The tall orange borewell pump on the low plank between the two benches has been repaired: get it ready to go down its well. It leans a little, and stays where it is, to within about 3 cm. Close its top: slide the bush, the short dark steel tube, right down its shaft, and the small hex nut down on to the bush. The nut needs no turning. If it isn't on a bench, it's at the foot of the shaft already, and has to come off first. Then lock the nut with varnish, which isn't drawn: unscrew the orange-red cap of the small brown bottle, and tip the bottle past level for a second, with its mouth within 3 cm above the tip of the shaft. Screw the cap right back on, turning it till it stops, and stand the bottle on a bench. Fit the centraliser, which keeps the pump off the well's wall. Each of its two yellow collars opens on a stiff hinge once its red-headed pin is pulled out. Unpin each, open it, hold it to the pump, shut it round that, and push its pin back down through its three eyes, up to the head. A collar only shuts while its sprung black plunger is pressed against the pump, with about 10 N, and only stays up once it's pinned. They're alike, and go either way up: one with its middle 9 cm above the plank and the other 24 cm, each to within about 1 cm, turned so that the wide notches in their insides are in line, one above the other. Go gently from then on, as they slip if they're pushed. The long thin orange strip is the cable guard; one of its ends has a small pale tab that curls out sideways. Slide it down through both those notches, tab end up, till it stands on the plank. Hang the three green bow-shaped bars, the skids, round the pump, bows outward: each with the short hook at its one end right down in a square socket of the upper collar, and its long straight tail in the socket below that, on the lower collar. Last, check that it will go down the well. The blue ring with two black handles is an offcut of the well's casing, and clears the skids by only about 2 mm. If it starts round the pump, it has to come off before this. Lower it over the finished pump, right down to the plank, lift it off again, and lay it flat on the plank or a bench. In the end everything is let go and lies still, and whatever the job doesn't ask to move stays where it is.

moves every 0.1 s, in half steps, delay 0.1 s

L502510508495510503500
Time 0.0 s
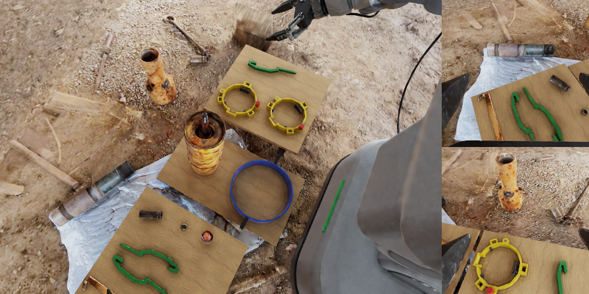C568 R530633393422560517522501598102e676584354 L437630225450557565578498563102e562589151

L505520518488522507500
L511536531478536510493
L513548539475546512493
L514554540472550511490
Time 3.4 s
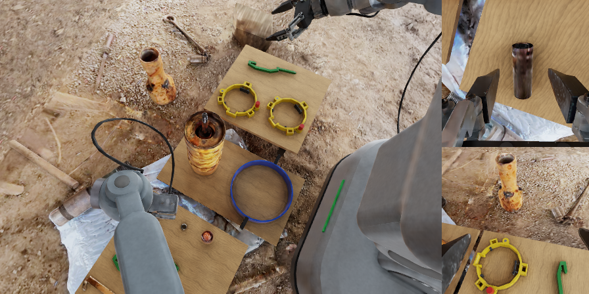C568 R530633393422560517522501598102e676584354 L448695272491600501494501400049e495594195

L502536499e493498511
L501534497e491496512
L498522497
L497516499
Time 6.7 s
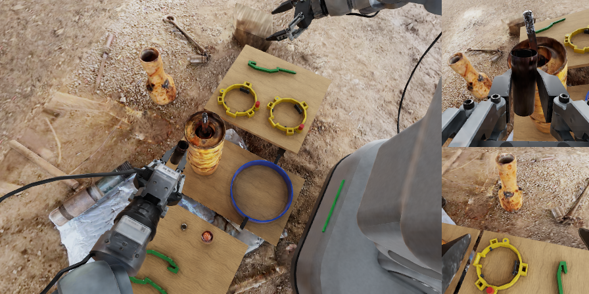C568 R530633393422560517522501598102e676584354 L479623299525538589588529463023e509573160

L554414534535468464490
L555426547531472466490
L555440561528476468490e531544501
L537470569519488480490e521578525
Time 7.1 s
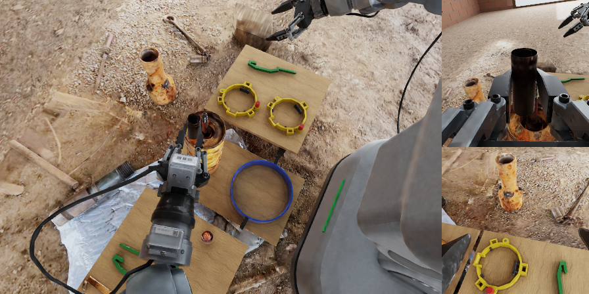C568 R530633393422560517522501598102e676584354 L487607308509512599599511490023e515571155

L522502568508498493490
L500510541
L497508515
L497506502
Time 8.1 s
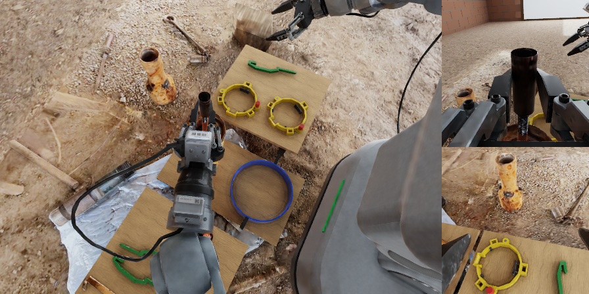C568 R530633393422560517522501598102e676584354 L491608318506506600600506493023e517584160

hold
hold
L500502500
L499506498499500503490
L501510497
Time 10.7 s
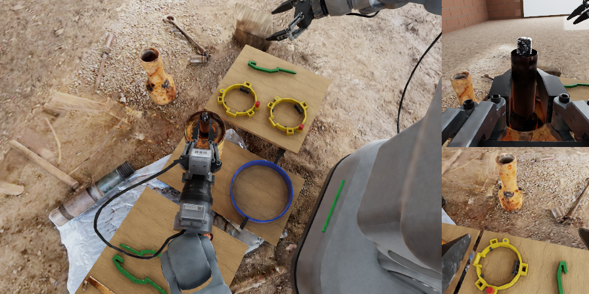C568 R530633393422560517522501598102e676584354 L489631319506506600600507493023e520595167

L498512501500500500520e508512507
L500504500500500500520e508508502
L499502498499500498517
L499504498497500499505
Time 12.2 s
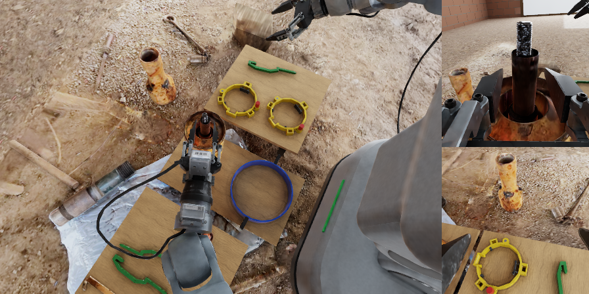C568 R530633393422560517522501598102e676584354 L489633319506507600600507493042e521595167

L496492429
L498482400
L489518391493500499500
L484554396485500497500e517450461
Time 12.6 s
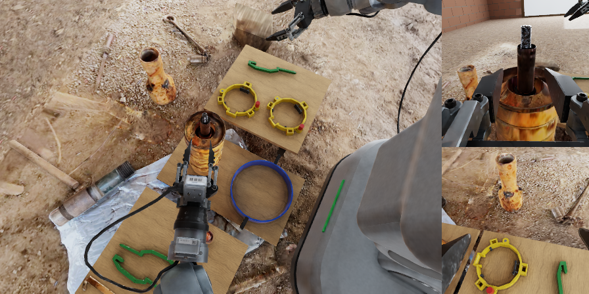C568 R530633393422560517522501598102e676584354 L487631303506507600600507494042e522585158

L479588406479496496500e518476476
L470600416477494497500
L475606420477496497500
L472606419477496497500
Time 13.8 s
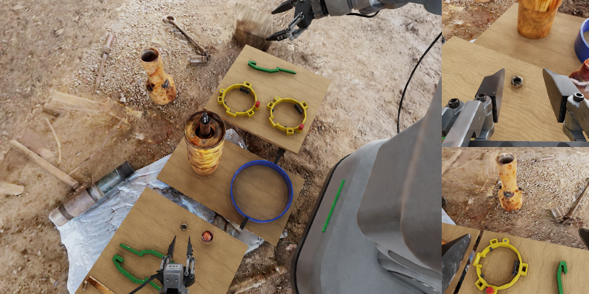C568 R530633393422560517522501598102e676584354 L471688255501550587600500498038e526587157

L493554516e510550534
L495530524
L496510516
L500504504
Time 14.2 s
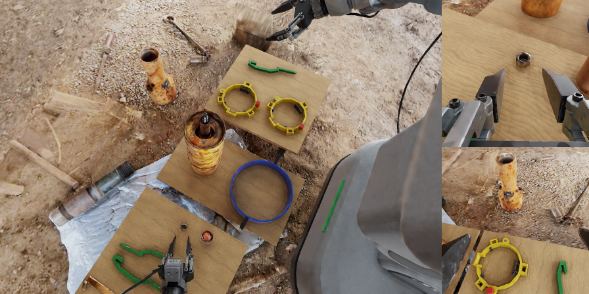C568 R530633393422560517522501598102e676584354 L470698257500553585600500500037e527595163

L502504499
L503504501
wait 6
L500504504
L501506511
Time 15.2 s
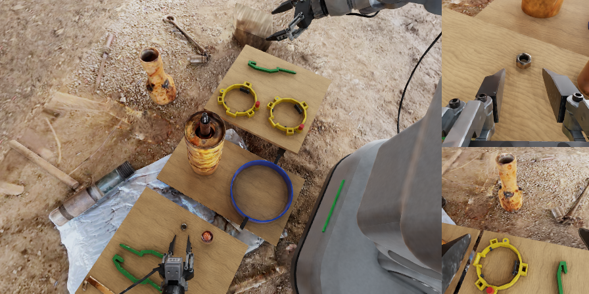C568 R530633393422560517522501598102e676584354 L470699257500553585600500500037e527595163

L502512520
L500514525500502500500
L500514525
L499512523
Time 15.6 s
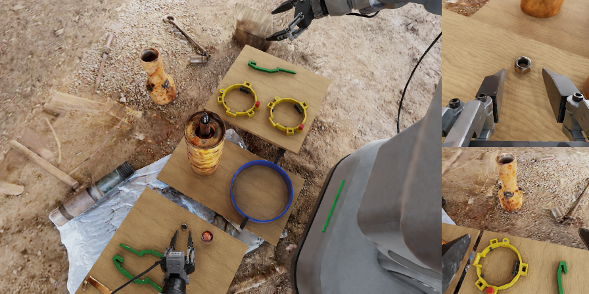C568 R530633393422560517522501598102e676584354 L470701261501553585600500499037e526598166

L500512516
L500508512
L498504504500500500463
L498500501500500500463
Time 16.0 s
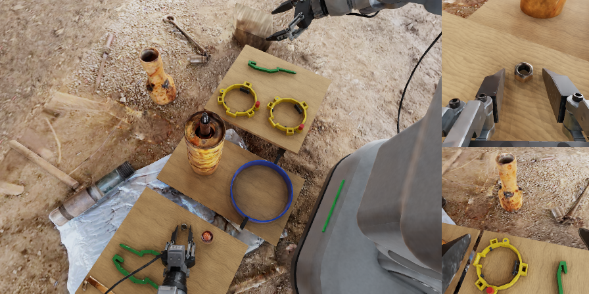C568 R530633393422560517522501598102e676584354 L470703264501553585600500499031e526600168

L502500499500500500475
L502500499500502500484
L502500499500502500484
L502500499500500500484
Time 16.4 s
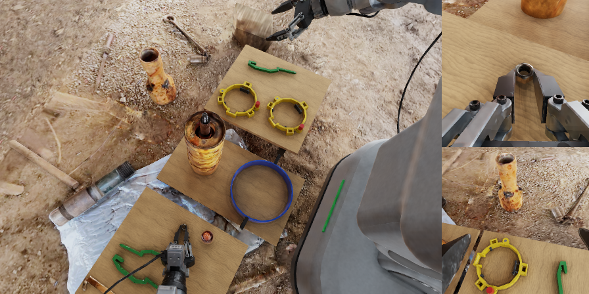C568 R530633393422560517522501598102e676584354 L470703264501553585600500499017e526600169

hold
hold
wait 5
L500476500
L500450500
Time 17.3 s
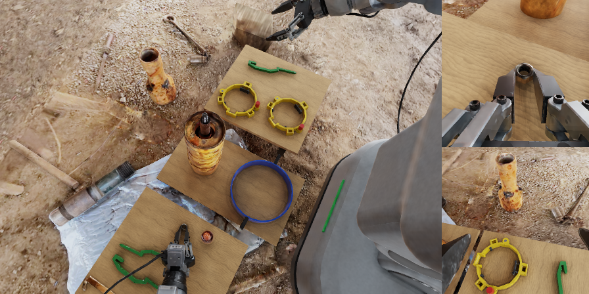C568 R530633393422560517522501598102e676584354 L470703264501553585600500499017e526599168

L500412509
L507388517
L518378536502506503490
L527382551502506503490
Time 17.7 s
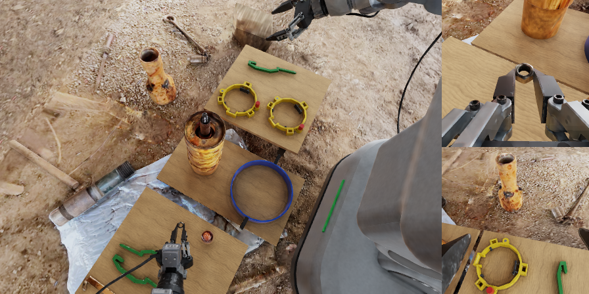C568 R530633393422560517522501598102e676584354 L470686265501554584600500499017e526589159

L533386562504506502490e502454471
L537390562504506502490e503462477
L533388562505506504490
L533388562505506504490
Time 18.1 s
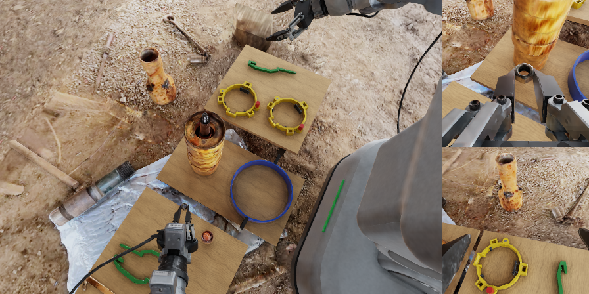C568 R530633393422560517522501598102e676584354 L476664276502553585600501497017e525578153

L532390560505506504490
L535390561504506502490
L532390560504506502490
L530386561505506504490
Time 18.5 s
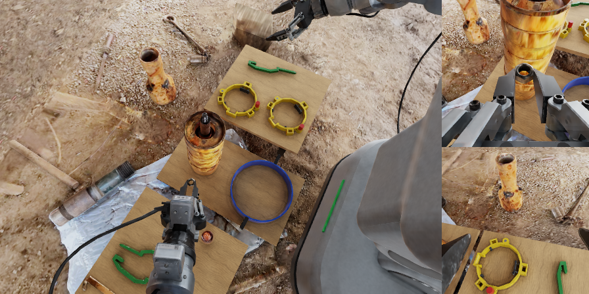C568 R530633393422560517522501598102e676584354 L482643287504552585600502494017e522571150

L527388560503504505490
L530388561503504505490e493518511
L526408570505506504490e489554529
L523426581505506504490
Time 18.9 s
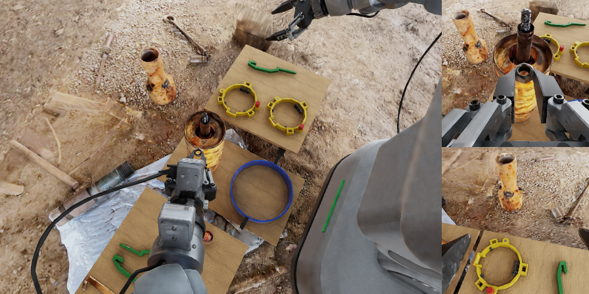C568 R530633393422560517522501598102e676584354 L487623299505552585600505492017e520572152

L514468577
L511496572
L505514541
L500512516
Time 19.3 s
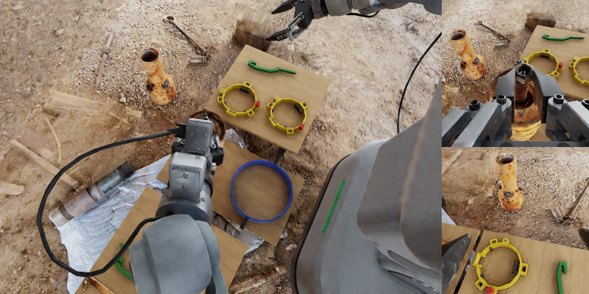C568 R530633393422560517522501598102e676584354 L491618313506551586599506490017e516586162

L495506503e492490498
Le494488497
hold
hold
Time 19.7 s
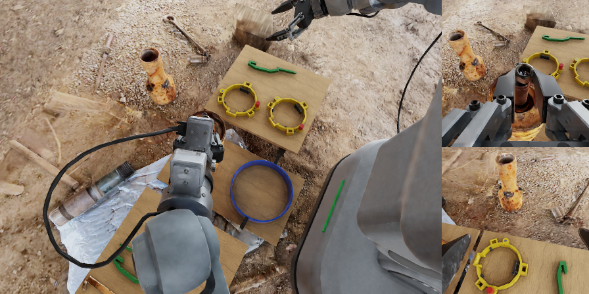C568 R530633393422560517522501598102e676584354 L490619314506550586599506490017e515586163

hold
L498500504
L499500507
L500500512
L500500516
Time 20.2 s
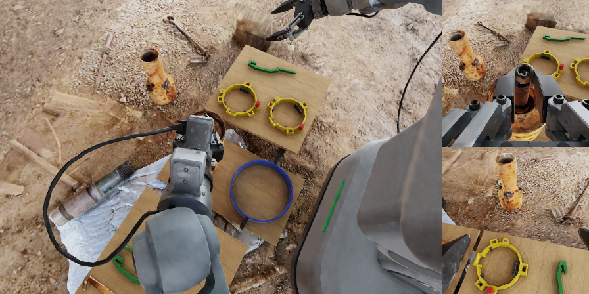C568 R530633393422560517522501598102e676584354 L490619315506550586599506490017e514586163

L500500512e485494506
L500502512e484488504
L499506510
L499510507
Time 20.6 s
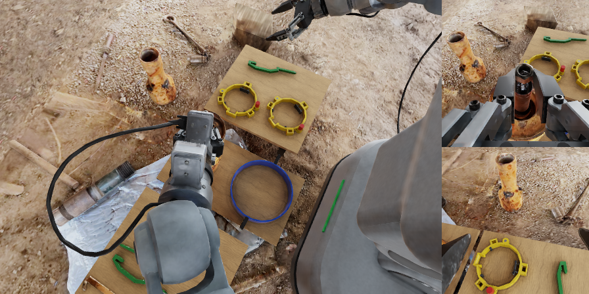C568 R530633393422560517522501598102e676584354 L490620317506550586599506490017e512586165

L499514503
L498512501
L501514502
L500518500e492490498
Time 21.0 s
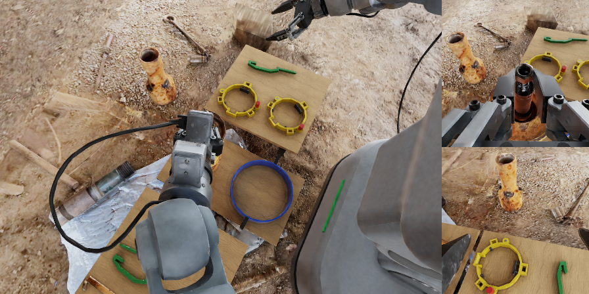C568 R530633393422560517522501598102e676584354 L490621318506550587599507489017e512587166

L500518500e491486496
L500516500
L500516500
L500514500
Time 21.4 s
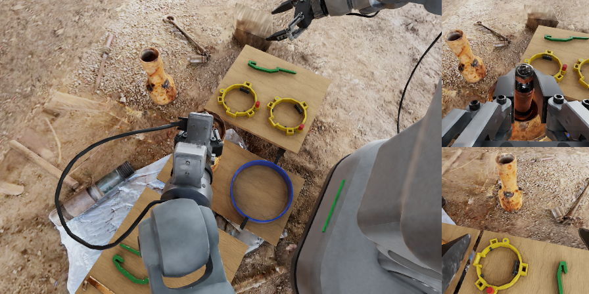C568 R530633393422560517522501598102e676584354 L490624318506550586599507490017e511586166

L500514500
L500516500
L500516500
L500512500
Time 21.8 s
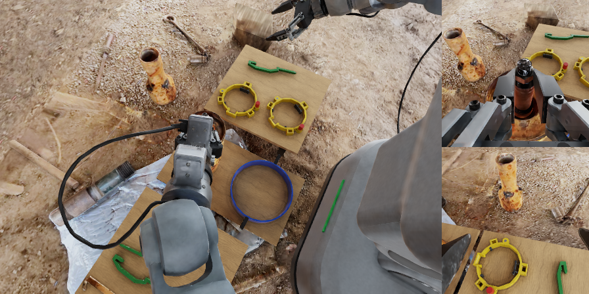C568 R530633393422560517522501598102e676584354 L490626318506550586599507490017e511586166

L500508500e495492499
L502504499e495492499
L501504497
hold
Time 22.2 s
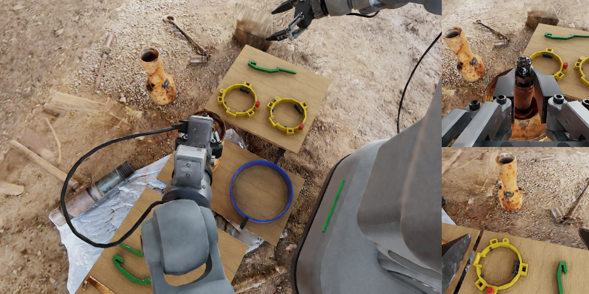C568 R530633393422560517522501598102e676584354 L490627319506550586599506490017e510586166

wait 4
L500502500499500498518
L500502500500500500518
L500502500500500500515
L501498502500500500505
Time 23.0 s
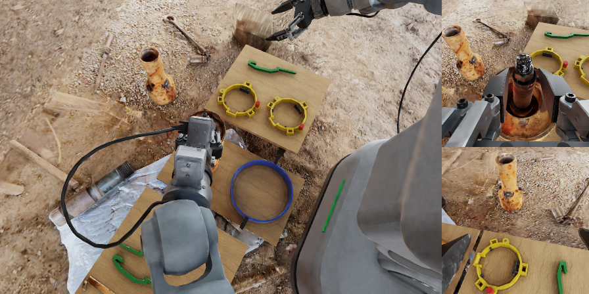C568 R530633393422560517522501598102e676584354 L490628318506550586599506490031e511585166

L499488487
L499478473
L495452443
L497432421
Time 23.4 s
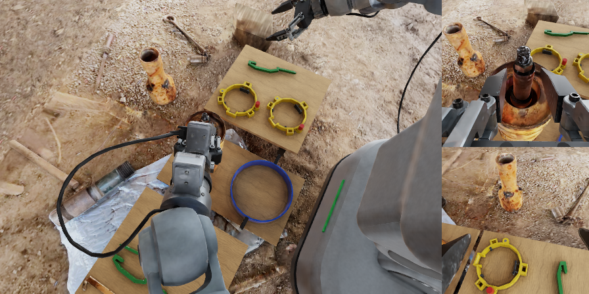C568 R530633393422560517522501598102e676584354 L489625313506551586599506490034e512579162

L499472406504492502500
L508520401505484501500
L523574404501480495508
L525594414502480496508
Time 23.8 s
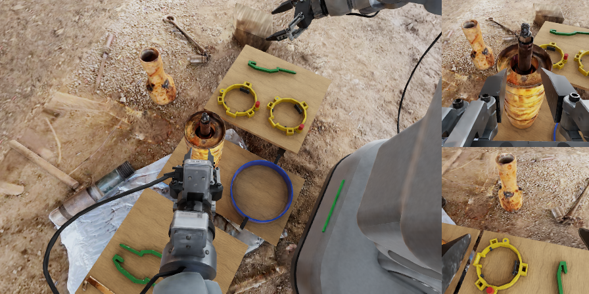C568 R530633393422560517522501598102e676584354 L488623295497547588600508499035e515553149

L529606417503478494509
L521608416503476494505
L521608416502478496507
L520606417504476495505
